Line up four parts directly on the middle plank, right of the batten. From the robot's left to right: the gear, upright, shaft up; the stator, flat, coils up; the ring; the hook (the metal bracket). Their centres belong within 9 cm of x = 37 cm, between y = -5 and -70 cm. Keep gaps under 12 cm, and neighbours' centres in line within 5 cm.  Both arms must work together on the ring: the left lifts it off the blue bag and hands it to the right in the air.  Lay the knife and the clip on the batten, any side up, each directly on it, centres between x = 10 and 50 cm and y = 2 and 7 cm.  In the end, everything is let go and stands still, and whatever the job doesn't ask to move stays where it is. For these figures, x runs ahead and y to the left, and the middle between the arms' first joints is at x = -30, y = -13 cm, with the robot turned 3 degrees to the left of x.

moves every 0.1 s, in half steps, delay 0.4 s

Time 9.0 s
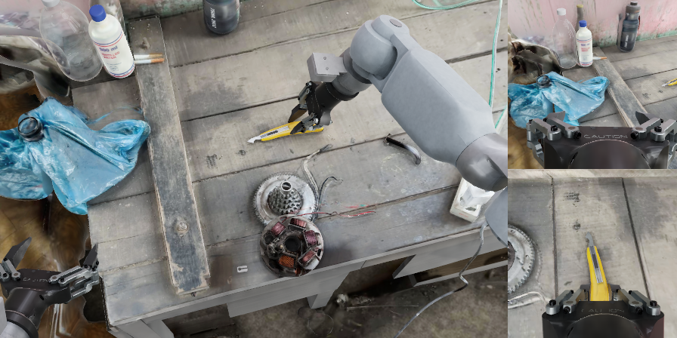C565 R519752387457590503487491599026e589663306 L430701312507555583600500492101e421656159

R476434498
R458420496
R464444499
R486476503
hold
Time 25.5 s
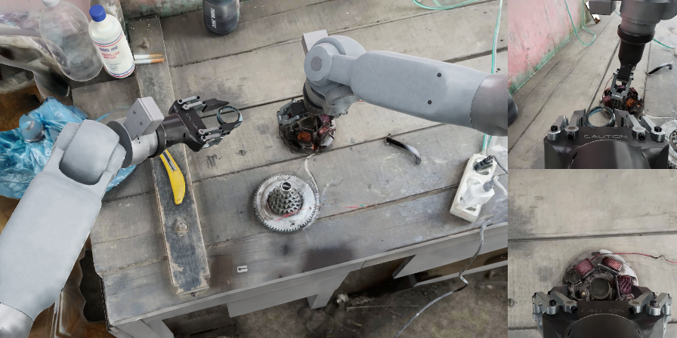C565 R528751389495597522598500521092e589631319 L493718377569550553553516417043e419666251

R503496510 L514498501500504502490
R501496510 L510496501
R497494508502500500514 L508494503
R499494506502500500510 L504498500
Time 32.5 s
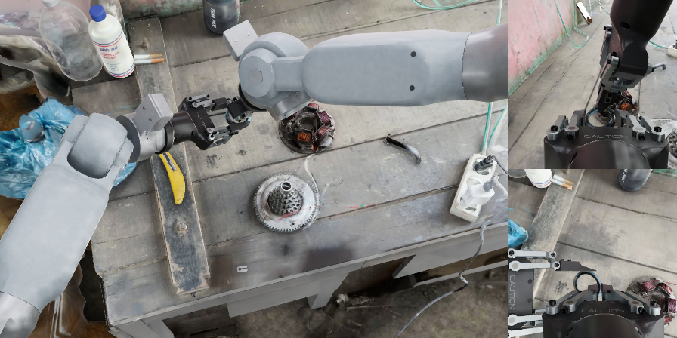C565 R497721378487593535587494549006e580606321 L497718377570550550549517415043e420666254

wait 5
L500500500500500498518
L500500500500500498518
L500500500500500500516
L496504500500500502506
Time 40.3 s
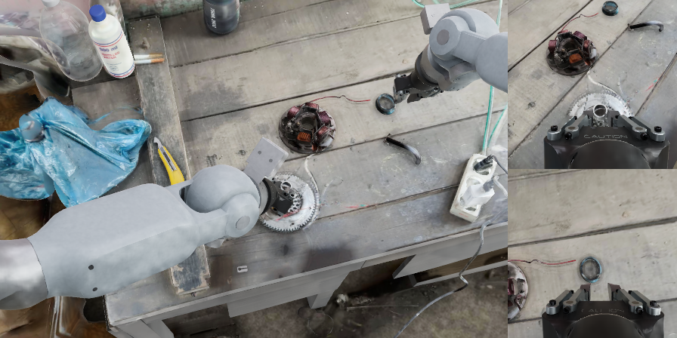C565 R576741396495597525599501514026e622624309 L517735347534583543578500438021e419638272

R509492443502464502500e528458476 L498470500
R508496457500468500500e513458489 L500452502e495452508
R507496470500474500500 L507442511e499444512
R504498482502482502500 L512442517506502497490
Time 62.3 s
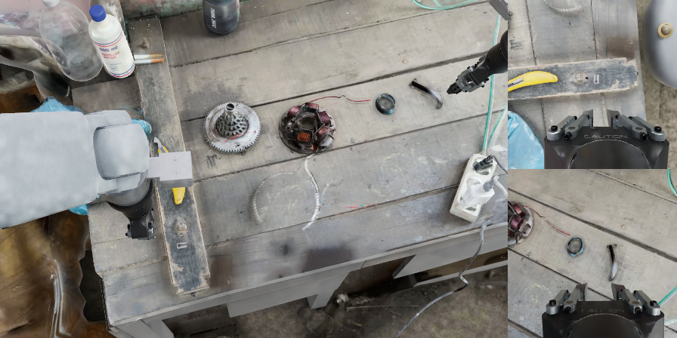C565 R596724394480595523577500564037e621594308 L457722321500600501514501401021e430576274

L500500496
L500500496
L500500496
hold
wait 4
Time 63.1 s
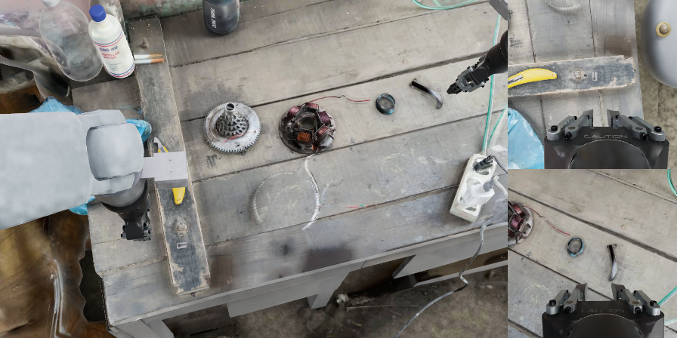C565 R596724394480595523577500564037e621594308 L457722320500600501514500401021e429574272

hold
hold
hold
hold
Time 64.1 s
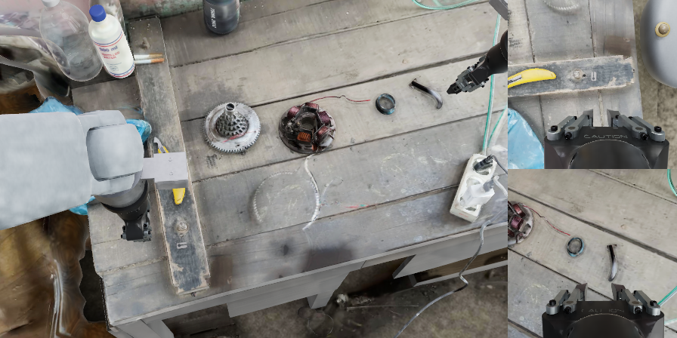C565 R596724394480595523577500564037e621594308 L457722320500600500513500401021e429574272

done
